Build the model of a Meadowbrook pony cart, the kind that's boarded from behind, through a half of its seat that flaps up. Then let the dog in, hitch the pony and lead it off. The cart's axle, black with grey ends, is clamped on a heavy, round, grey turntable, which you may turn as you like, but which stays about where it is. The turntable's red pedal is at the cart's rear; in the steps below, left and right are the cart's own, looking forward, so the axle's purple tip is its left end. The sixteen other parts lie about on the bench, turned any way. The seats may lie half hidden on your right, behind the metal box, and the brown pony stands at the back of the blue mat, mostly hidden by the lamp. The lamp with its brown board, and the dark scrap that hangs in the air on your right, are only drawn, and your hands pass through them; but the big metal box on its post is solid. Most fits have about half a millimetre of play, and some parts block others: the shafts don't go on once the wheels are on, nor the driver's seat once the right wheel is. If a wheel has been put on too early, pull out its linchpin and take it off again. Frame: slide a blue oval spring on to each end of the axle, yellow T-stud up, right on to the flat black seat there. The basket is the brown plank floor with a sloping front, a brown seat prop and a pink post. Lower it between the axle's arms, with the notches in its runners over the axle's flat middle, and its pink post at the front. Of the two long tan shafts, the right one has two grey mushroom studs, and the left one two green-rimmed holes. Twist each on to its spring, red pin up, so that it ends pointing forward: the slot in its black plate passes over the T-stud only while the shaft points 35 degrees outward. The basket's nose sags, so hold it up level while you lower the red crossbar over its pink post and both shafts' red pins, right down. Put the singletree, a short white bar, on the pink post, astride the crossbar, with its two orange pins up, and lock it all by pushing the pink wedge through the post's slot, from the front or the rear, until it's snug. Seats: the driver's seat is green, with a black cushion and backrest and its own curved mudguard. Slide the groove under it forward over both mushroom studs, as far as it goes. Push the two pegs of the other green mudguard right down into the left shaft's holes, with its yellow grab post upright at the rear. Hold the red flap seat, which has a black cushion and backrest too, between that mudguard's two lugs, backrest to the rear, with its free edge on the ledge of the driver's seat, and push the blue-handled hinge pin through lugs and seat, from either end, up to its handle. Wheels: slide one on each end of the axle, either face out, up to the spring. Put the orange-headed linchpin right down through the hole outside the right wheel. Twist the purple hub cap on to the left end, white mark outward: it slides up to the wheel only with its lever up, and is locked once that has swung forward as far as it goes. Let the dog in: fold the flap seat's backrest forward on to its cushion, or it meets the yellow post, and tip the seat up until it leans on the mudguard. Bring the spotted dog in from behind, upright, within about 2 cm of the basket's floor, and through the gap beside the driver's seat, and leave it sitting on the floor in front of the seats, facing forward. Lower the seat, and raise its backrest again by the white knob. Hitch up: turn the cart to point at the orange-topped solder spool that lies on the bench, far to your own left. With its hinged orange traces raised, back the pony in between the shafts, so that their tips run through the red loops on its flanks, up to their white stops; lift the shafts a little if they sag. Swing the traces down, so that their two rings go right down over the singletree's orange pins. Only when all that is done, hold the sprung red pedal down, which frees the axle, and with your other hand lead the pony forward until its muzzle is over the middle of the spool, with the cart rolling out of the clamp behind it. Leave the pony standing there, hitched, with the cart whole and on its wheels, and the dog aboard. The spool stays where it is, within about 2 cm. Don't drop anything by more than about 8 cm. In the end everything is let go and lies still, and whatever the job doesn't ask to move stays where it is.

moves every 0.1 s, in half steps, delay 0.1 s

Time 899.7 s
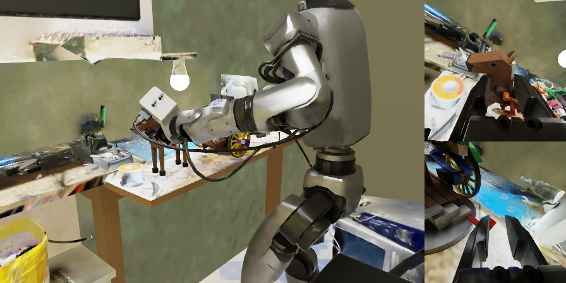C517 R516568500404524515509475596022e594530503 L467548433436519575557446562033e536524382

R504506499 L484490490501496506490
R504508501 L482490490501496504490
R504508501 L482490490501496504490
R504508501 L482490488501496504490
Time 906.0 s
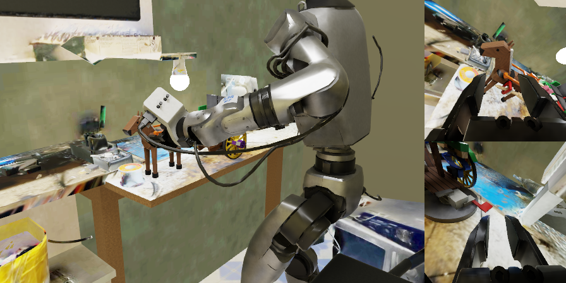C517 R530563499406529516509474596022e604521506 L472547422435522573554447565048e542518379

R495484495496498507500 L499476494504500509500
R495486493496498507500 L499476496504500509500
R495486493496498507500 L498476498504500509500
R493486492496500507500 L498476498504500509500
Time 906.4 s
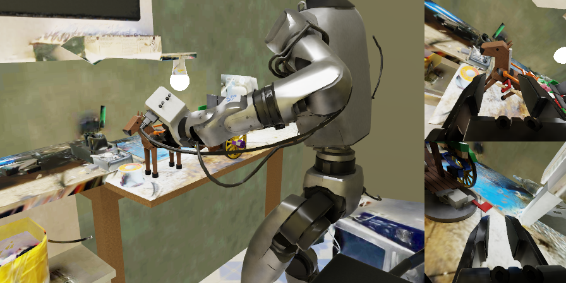C517 R530563499406529516509474596022e604521506 L473547421435522573554446565048e544518378

R495486495496500507500 L498476498504500509500
R495486495496500507500 L498476498504500509500
R495486495496500507500 L499476496505500507500
R495486495496498507500 L499476496505500507500
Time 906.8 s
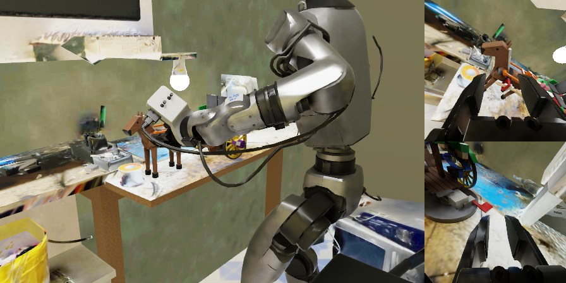C517 R530563499406529516509474596022e604521506 L473546420435522572554447565048e545517378

R495486495496498507500 L498476498504502509500
R495486495496500507500 L500478498504502509500
R495486495496500507500 L501478496504500509500
R495486495496500507500 L499480496502500509500
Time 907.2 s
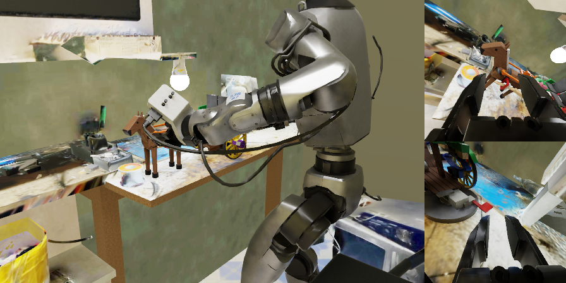C517 R530563499406528516509474596022e604521506 L474546419435521573554446564048e545516378

R495486495496500507500 L496478499502500509500
R495486495496500507500 L496480501502502509500
R495486495496500507500 L495480503502502509500
R495488495497498505500 L495482503503500507500
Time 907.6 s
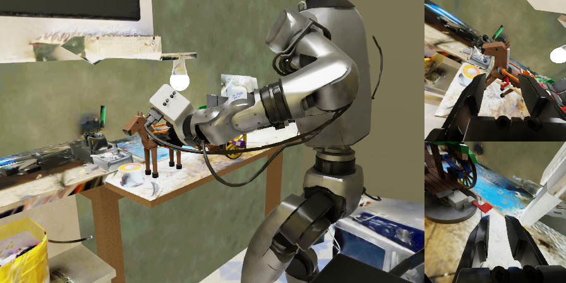C517 R529562499405527516509475596022e604521506 L475545418435521573554446564048e546516378

R497492495 L494482501503500507500
R498496498 L494482501503500507500
R498496498 L494482501503500507500
L496482501503500507500
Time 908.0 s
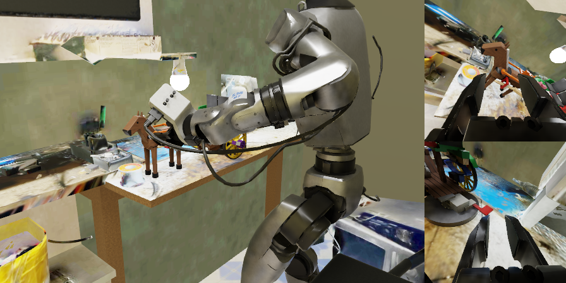C517 R529561499405526516509476597022e604521506 L475545418434521572554446565048e546516378

L496482501502502509500
L495482503502502509500
L493482503502502509500
L494484501502500509500
L494484501502500509500
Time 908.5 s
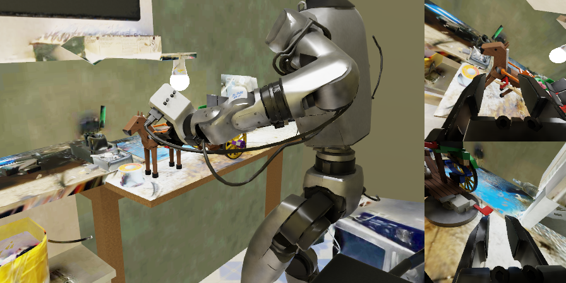C517 R529561499405526515509476597022e604521506 L475545418435521573554446564048e546516378

L494484501503500507500
L494484501503500507500
L494484501503500507500
L494484501503500507500
L494484501503500507500
L494484501503500507500
L494484501502500509500
L496486501503500507500
L498488502
L498492502
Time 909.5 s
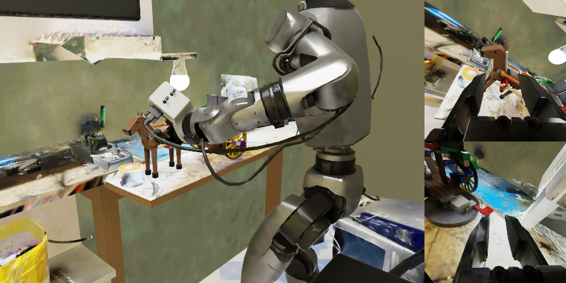C517 R529561499405526515509476597022e604521506 L474544418434520573555447564048e546516378

done
